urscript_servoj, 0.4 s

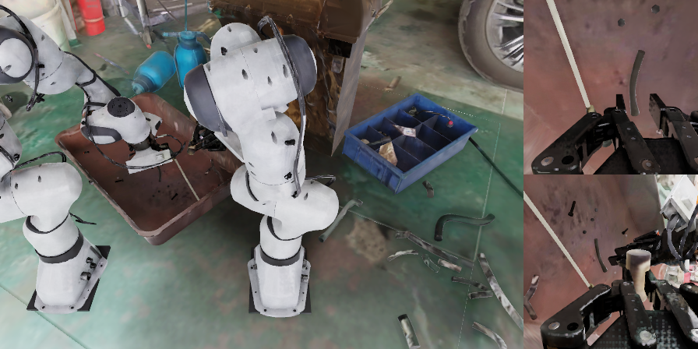R joints -22 -19 40 -161 88 117 -51, 327 -31 187, 0 83 -56, 0 56 83, 18. L joints 21 1 -38 -160 69 175 -108, 365 128 65, 30 -1 -95, -34 93 -11, 32. Camera -535 -265 991, 68 1 -74, 1 -100 0
servoj([-0.3871, -0.3371, 0.6953, -2.8035, 1.5374, 2.0396, -0.8854]) # right
rq_move(204) # right
servoj([0.3645, 0.0145, -0.6681, -2.7959, 1.2079, 3.0477, -1.8915]) # left
rq_move(162) # left

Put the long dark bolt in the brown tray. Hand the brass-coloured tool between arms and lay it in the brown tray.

servoj([-0.3858, -0.3372, 0.6936, -2.8044, 1.5381, 2.0391, -0.8872]) # right
rq_move(255) # right
servoj([-0.4727, -0.1847, 0.0607, -2.9264, 0.2636, 3.1131, -1.0230]) # left
rq_move(125) # left
